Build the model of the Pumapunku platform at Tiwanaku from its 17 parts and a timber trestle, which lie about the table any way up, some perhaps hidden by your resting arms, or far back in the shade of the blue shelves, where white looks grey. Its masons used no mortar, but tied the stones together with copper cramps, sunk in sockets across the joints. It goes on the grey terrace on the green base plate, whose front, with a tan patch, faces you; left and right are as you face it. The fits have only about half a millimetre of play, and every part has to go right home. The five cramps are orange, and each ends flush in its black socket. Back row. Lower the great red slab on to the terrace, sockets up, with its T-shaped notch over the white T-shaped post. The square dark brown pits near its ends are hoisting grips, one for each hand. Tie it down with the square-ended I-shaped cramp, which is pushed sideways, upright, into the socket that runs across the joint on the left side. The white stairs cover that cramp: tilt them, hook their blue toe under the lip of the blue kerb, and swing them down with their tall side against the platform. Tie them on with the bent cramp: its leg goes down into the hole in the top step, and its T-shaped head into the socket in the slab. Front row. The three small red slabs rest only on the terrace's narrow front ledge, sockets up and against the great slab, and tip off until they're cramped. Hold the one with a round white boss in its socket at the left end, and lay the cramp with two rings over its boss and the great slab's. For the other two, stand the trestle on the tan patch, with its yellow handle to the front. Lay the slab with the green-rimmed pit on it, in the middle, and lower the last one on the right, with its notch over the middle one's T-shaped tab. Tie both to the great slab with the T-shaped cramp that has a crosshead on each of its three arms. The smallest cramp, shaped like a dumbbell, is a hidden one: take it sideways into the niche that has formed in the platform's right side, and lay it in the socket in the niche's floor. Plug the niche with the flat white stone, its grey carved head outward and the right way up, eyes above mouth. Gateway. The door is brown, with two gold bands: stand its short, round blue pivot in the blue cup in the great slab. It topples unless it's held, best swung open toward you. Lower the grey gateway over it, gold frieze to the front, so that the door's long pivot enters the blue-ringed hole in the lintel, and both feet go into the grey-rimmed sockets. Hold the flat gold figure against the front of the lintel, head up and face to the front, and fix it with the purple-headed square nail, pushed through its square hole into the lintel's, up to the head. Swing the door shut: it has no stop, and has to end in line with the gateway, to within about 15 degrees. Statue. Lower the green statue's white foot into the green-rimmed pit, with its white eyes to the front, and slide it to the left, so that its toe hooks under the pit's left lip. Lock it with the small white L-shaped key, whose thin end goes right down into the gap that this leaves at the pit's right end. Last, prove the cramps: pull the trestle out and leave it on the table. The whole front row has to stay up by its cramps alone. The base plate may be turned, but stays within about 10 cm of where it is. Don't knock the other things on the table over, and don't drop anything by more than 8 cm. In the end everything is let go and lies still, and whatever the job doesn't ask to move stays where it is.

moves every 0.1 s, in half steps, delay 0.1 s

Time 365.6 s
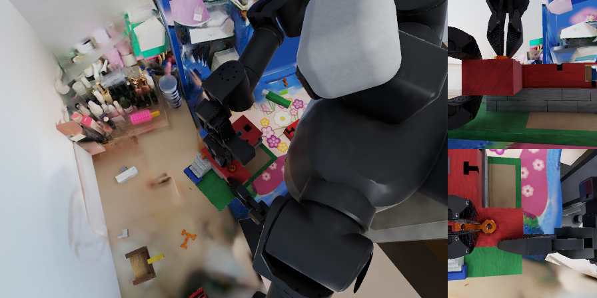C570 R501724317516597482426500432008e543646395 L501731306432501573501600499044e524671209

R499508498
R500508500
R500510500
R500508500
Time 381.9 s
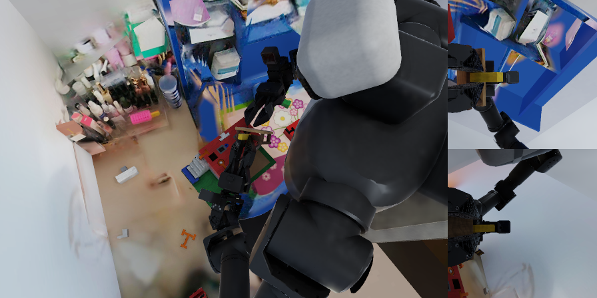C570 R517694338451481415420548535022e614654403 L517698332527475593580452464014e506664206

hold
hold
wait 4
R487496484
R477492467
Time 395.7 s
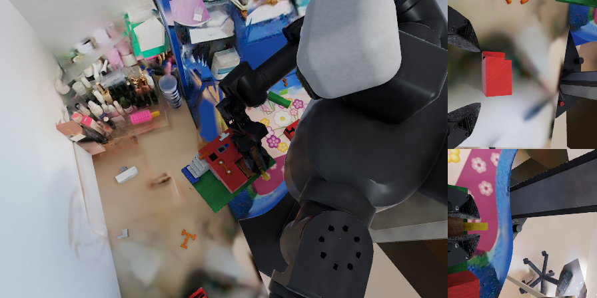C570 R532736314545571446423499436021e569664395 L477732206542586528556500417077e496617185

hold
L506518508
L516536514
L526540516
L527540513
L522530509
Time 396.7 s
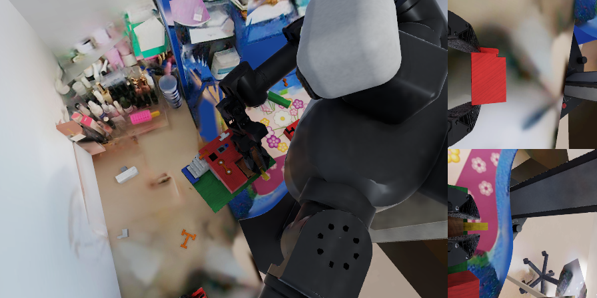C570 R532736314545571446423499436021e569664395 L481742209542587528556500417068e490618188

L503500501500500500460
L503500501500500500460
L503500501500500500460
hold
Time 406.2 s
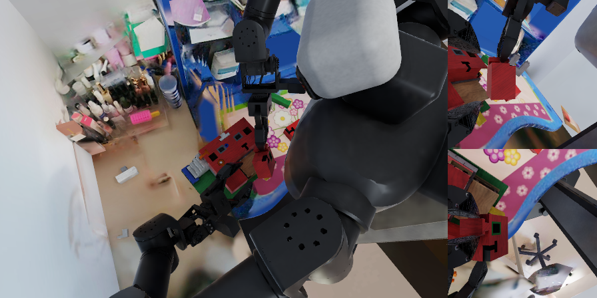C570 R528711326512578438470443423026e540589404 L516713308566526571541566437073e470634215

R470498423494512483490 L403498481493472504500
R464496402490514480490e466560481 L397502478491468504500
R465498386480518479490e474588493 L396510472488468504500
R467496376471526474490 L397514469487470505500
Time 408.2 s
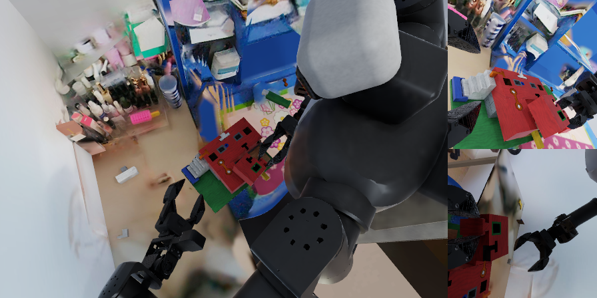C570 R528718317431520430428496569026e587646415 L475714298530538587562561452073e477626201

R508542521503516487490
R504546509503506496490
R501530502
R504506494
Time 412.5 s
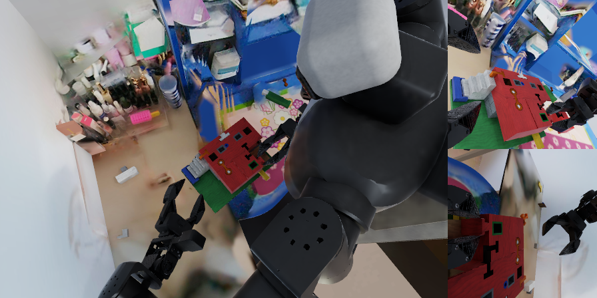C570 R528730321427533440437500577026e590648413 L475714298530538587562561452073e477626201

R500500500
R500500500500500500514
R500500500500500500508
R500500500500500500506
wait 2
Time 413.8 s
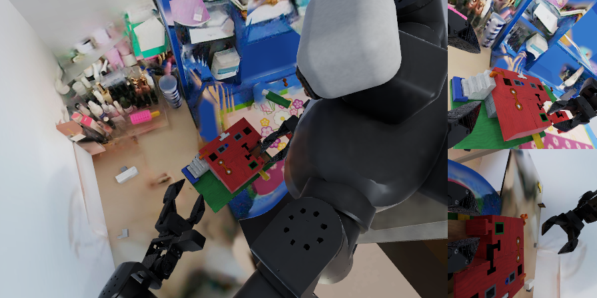C570 R532728324427533440437500578033e593645415 L475714298530538587562561452073e477626201

R521492519
R509494509
R504498503
hold
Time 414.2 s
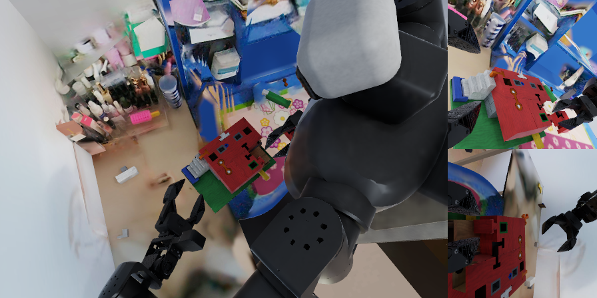C570 R535727327427533441437500578033e596643416 L475714298530538587562561452073e477626201

hold
hold
R519510506500502500520
R536520513499504503520
R566526529500504500515
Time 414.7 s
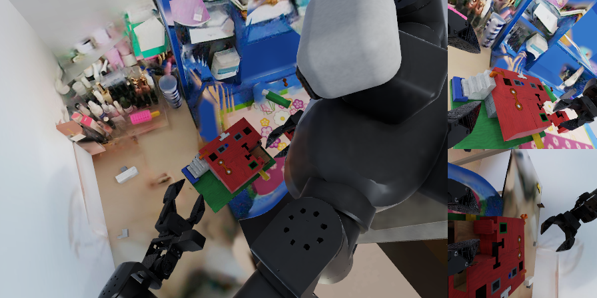C570 R537727328426532441438499578043e597643416 L475714298530538587562561452073e477626201

R582524539502504499506
R594518558505504497500
R599510567506502495500
R599508573506504490500e564462502
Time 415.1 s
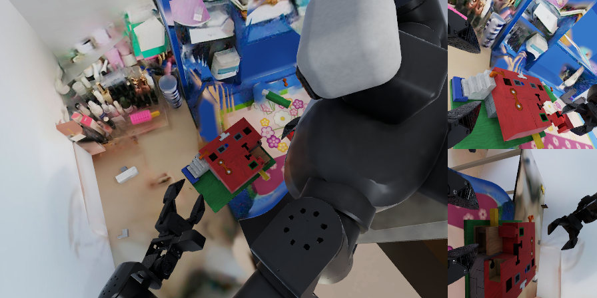C570 R553730337424532443439498580053e605642415 L475714298530538587562561452073e477626201

R599508571506504490500e560464499
R597512572509504487500
R594520576512504483500
R581530562512502483500
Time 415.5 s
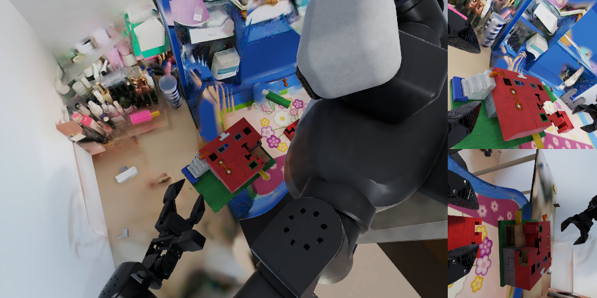C570 R573731352426541447441499581053e615636415 L475714298530538587562561452073e477626201

R566542547509500482500
R523534515504502489500
R489528488
R482512482
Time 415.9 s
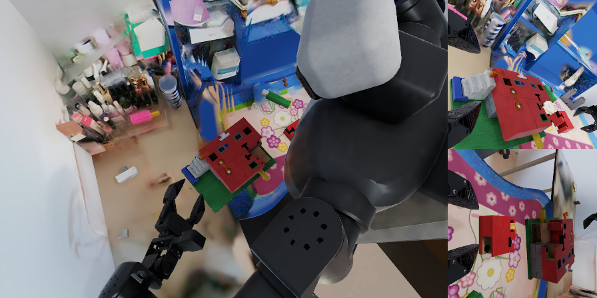C570 R582738359429550450442500582053e617634414 L475714298530538587562561452073e477626201

R494502492
hold
hold
R487512488
R473522478
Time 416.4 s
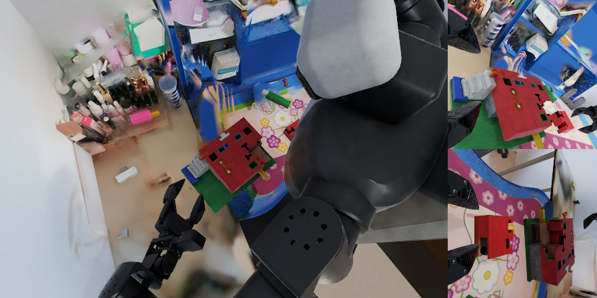C570 R580740358429550450443500582053e616636414 L475714298530538587562561452073e477626201

R465522471
R467520474
R474516479
R480512483
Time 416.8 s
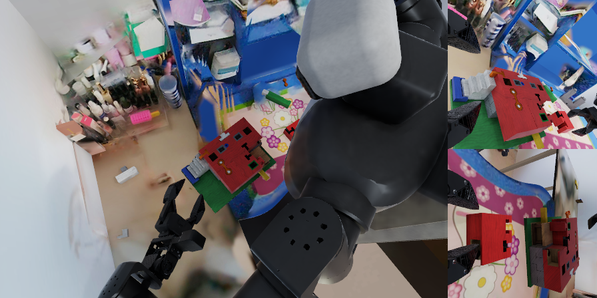C570 R574744354429550450443500582053e612640414 L475714298530538587562561452073e477626201

R491506491500500500460
R497500495500500500460
R499500498500500500460
R500500500500500500460
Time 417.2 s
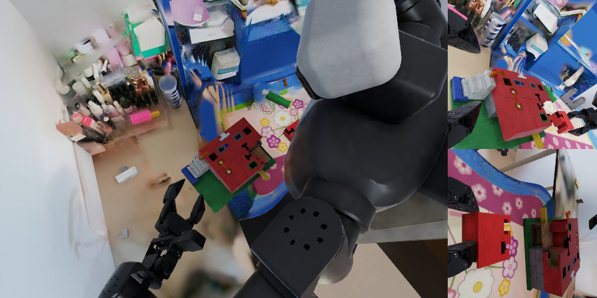C570 R572745352429550450442500582041e611641413 L475714298530538587562561452073e477626201

R500500500500500500460
R500500500500500500460
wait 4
R500480500
R500460500
R490436494
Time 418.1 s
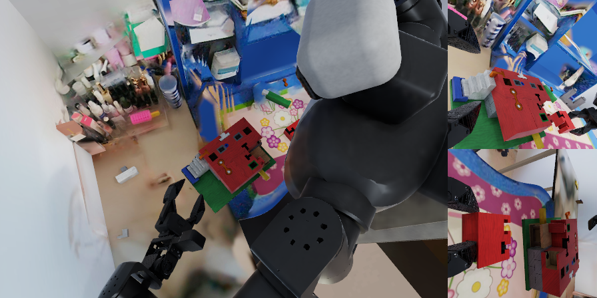C570 R572743352430551450442500582041e613638414 L475714298530538587562561452073e477626201

R479422486
R452436462496500502490
R431458443494500501490
R424454433492498502490
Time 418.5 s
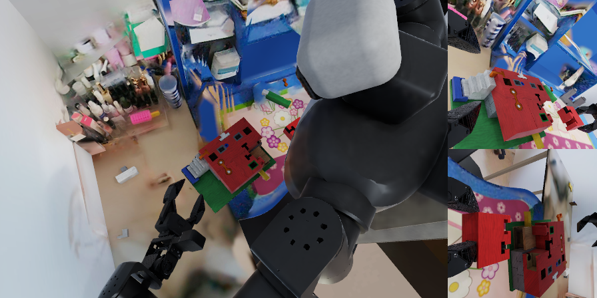C570 R567732346431551449442501581041e620627416 L475714298530538587562561452073e477626201

R431448434492498502490
R426440441493498504490
R422438447496496504490e508490498
R413440465501496506490e506488499
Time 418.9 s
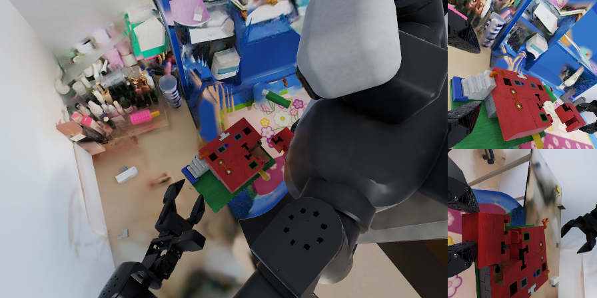C570 R554723333432549446440505580041e619625416 L475714298530538587562561452073e477626201

R410446476504496504490
R429470484506494504490
R447488489504496504490
R476516492
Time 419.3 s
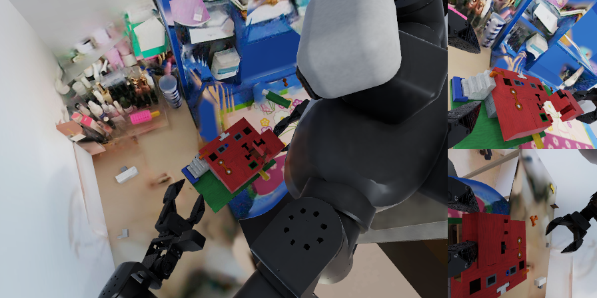C570 R539716329433551445437501578041e618625417 L475714298530538587562561452073e477626201

R488526495
R500522500
R502506499
hold
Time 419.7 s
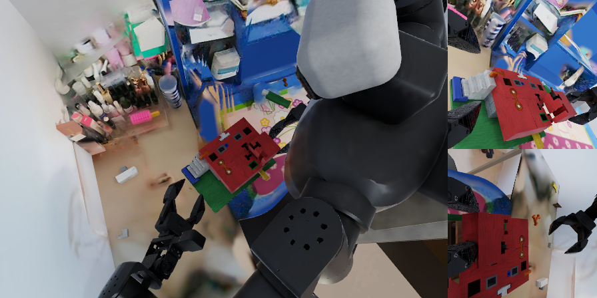C570 R537720329433550445437500577041e614628418 L475714298530538587562561452073e477626201

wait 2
R500502496
R500506496
R499510498
R500510500
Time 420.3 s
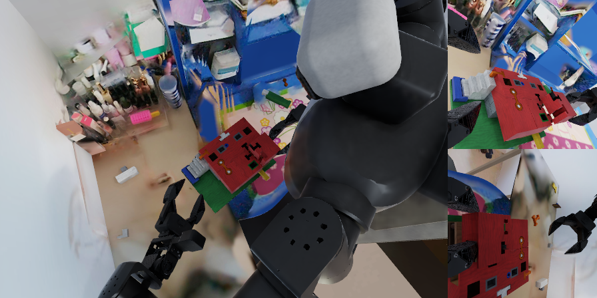C570 R537720328433550445437500577041e613629418 L475714298530538587562561452073e477626201

R500506500
R500504500
hold
R498504501
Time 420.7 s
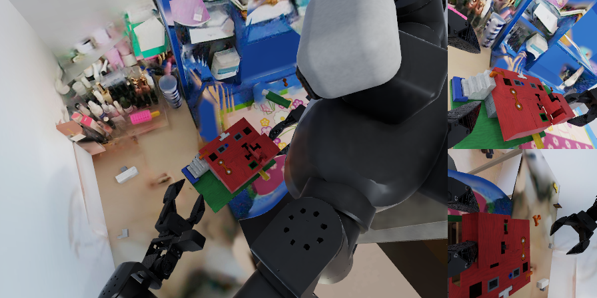C570 R537721328433550445437500577041e612630418 L475714298530538587562561452073e477626201

hold
hold
R500504500
R497506499
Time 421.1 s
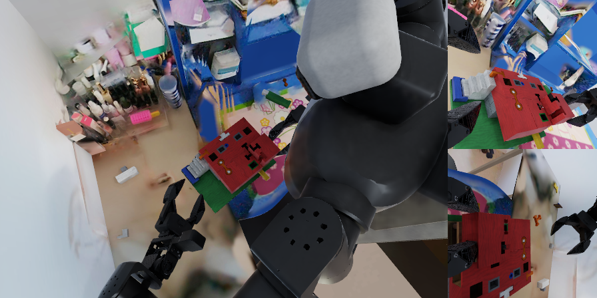C570 R537722328433550445437500577041e612630418 L475714298530538587562561452073e477626201

R500504500
hold
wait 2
R500508500
R500516500
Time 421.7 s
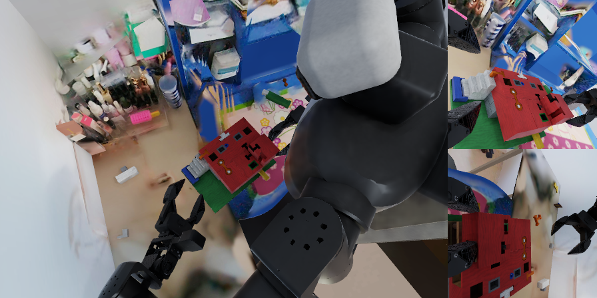C570 R537723328433550445437500577041e611631418 L475714298530538587562561452073e477626201

R500520500
R500520500
R500520500
R500520500
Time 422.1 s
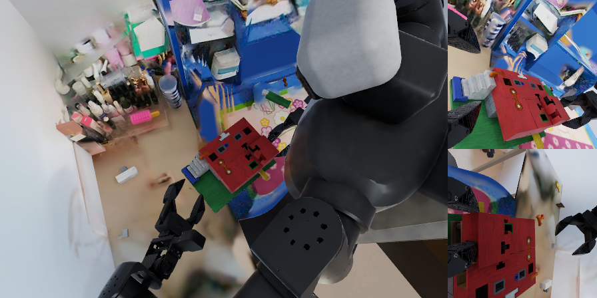C570 R537726328433550445437500577041e609633418 L475714298530538587562561452073e477626201

R501522502
R501522502
R500518500
R498514501
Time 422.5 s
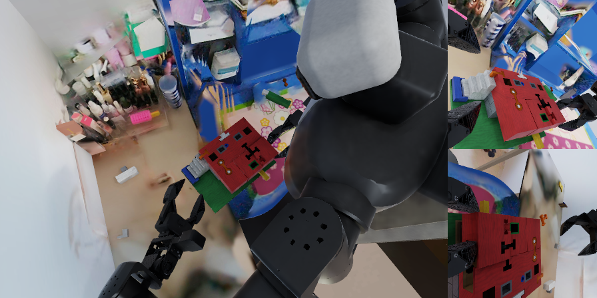C570 R537730328433550445437500577041e607636417 L475714298530538587562561452073e477626201

R498510501
R498510501
R497506499
hold
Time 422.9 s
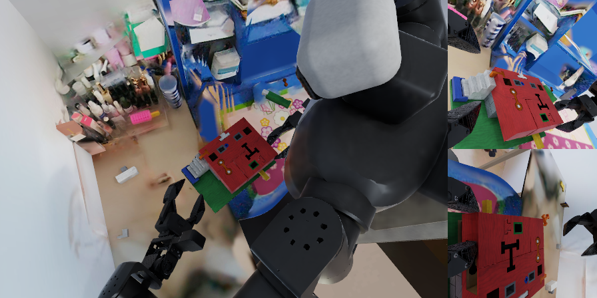C570 R537732328433550445437500577041e606638417 L475714298530538587562561452073e477626201

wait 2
R500500500
hold
R500500500500500500514
R500500500500500500507
R500500500500500500506
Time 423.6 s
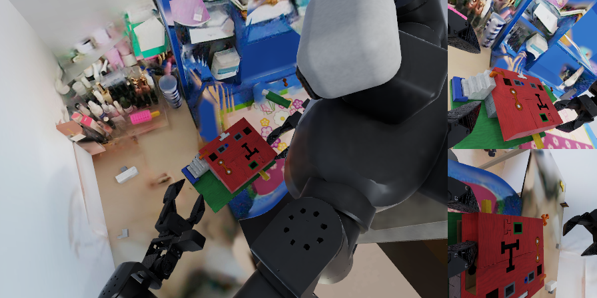C570 R536732328433550445437500577044e606638417 L475714298530538587562561452073e477626201

hold
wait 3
R507494505
R515488512
R526482521
